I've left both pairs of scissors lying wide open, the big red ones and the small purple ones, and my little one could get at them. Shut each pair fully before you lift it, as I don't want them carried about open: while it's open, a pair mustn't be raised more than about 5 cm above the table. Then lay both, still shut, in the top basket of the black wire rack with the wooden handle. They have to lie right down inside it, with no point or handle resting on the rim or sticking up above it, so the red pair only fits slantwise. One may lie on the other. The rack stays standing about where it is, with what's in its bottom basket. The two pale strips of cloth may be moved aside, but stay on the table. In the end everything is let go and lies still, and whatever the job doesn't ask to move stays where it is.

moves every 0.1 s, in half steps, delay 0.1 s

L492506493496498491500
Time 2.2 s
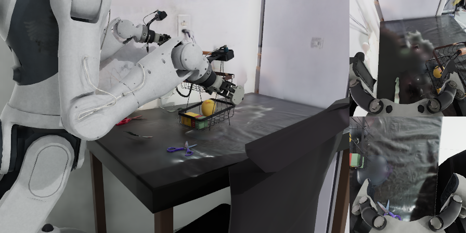C516 R548553511563555554566498425121e448550435 L503519627590523537539494408121e388544570

L484514488491494479500
L466534475482492464500
L455546467475492451500
L442562461466494443500
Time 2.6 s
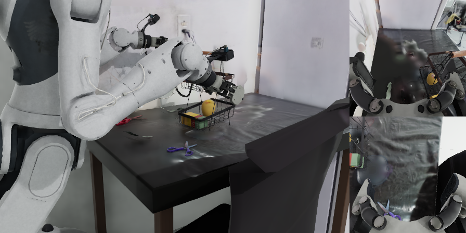C516 R548553511563555554566498425121e448550435 L500521623592505539539478411121e382546559

L436570458457498438500
L434578459451504437500
L434578459450510439500
L434576462444516444500
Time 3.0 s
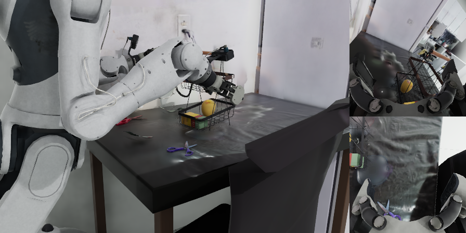C516 R548553511563555554566498425121e448550435 L488532611586469540511434425121e369544537

L438574464441522447500
L441570466434528455500e451490509
L447570467427534462500e436488530
L457562466422536475500
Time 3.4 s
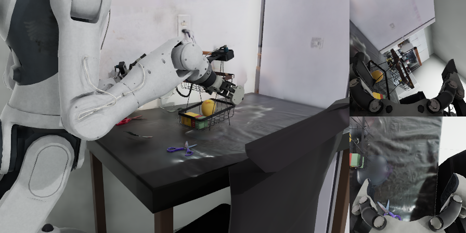C516 R548553511563555554566498425121e448550435 L476543603580458542470410467121e360541535

L465558468417536487500
L469546470411532497500
L472544477405528505500
L470538476406518510500
